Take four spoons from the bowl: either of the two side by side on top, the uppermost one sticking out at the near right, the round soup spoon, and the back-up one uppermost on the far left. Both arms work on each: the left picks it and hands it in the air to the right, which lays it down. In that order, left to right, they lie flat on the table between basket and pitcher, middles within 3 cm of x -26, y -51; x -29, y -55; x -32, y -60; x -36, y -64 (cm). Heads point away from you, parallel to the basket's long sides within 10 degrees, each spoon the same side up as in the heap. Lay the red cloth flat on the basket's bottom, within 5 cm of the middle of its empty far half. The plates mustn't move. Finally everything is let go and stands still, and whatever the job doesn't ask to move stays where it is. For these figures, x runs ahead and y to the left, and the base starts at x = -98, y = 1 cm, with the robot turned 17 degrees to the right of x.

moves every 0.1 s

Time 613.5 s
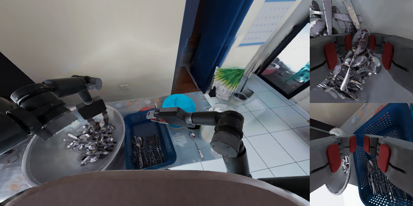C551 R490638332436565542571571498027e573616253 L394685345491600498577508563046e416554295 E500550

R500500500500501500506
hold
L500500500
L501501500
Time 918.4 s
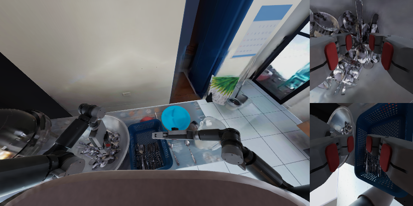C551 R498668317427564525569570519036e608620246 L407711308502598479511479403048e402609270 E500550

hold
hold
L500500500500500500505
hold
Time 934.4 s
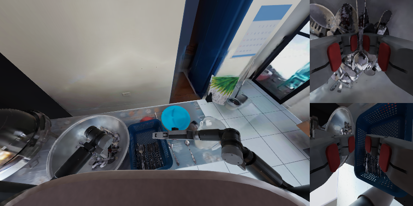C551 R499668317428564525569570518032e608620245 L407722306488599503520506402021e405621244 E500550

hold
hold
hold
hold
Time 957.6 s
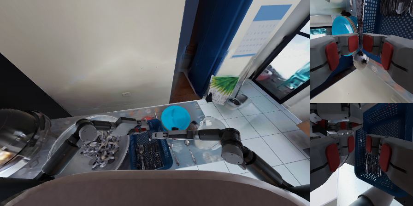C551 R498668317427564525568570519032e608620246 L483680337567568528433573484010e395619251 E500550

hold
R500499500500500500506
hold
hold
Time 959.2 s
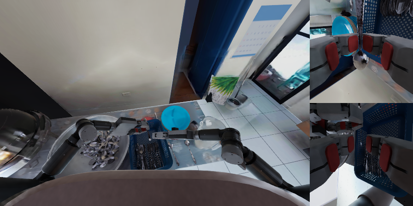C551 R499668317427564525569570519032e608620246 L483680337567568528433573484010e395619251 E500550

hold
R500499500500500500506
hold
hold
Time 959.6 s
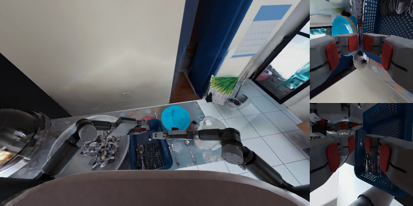C551 R499668317427564525569570519032e608620246 L483680337567568528433573484010e395619251 E500550

hold
hold
hold
hold
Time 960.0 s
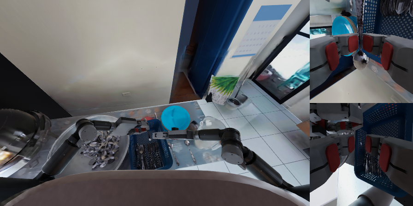C551 R499668317427564525569570519032e608620246 L483680337567568528433573484010e395619251 E500550

hold
hold
hold
hold
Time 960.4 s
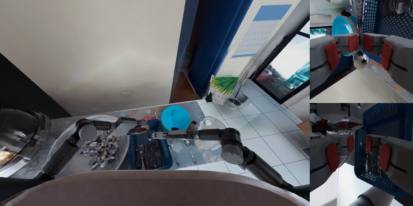C551 R499668317427564525569570519036e608620246 L483680337567568528433573484010e395619251 E500550

hold
hold
hold
hold
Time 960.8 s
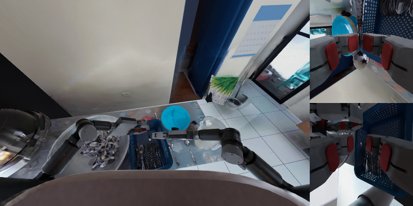C551 R499668317427564525569570519036e608620246 L483680337567568528433573484010e395619251 E500550

hold
hold
R500500500500500500506
hold
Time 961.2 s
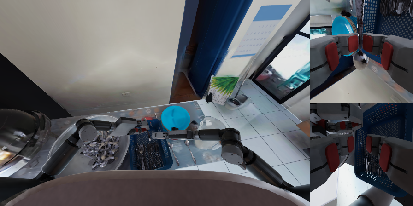C551 R499668317427564525569570519032e608620246 L483680337567568528433573484010e395619251 E500550

hold
R500500500500500500505
hold
hold
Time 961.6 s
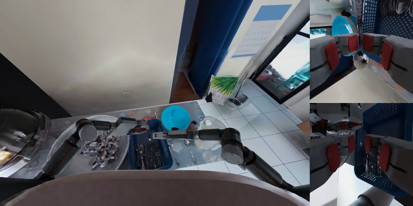C551 R499668317427564524569570518032e608620246 L483680337567568528433573484010e395619251 E500550

hold
hold
hold
hold
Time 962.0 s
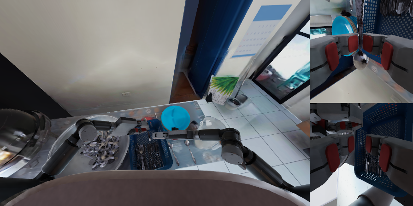C551 R499668317427564525569570518035e608620246 L483680337567568528433573484010e395619251 E500550

hold
R495503502501500500490
R491506504501500500492
R491508504500500500509
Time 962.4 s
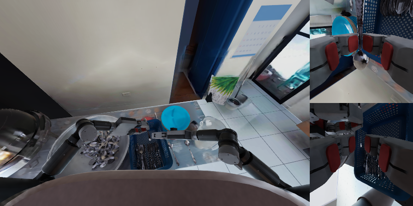C551 R496670318427564525569570519027e607621246 L483680337567568528433573484010e395619251 E500550

R492507504
R492505504
R493505503500500500505
R494505503
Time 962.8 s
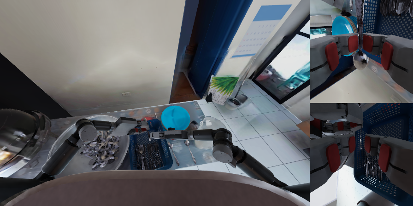C551 R493673319427564525569570518026e604621247 L483680337567568528433573484010e395619251 E500550

R495504503
R495503503
R495503502500500500505
R496503501
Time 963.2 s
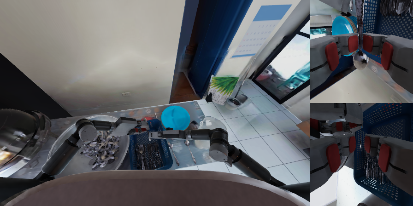C551 R491674320427564525569570518025e602621247 L483680337567568528433573484010e395619251 E500550

R497502502e492501498
R497502502e492501498
R496501502
R497502501
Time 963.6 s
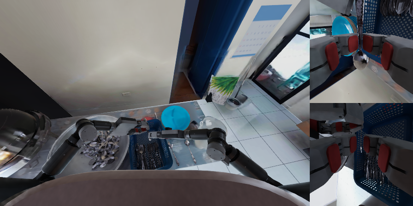C551 R490675321427564525569570518023e600621247 L483680337567568528433573484010e395619251 E500550

R497502501
R498502501
R498501501
R498501501
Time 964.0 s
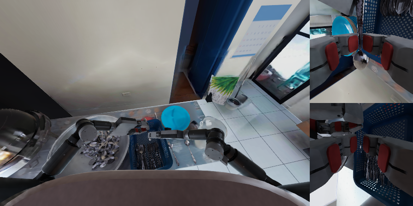C551 R489676321427564525569570518024e599621247 L483680337567568528433573484010e395619251 E500550

R498501501
R498501501
R498501501
R499500502
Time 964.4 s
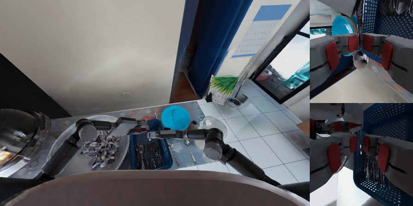C551 R488677321427564525569570518022e599621247 L483680337567568528433573484010e395619251 E500550

R499500501501499500505
R498501501
R498501501
R498501501
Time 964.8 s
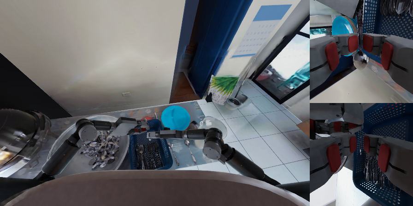C551 R488677322427564525568570520024e598621248 L483680337567568528433573484010e395619251 E500550

R498501501
hold
hold
hold
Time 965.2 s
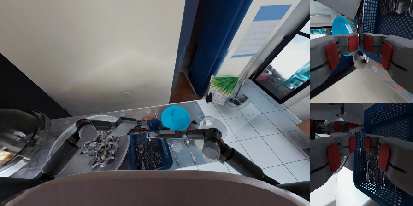C551 R487678322427564525568570520027e598621248 L483680337567568528433573484010e395619251 E500550

hold
hold
hold
hold
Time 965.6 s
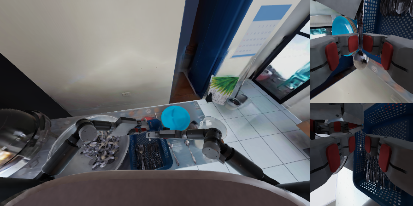C551 R487678322427564525568570520028e598621248 L483680337567568528433573484010e395619251 E500550

hold
hold
hold
hold
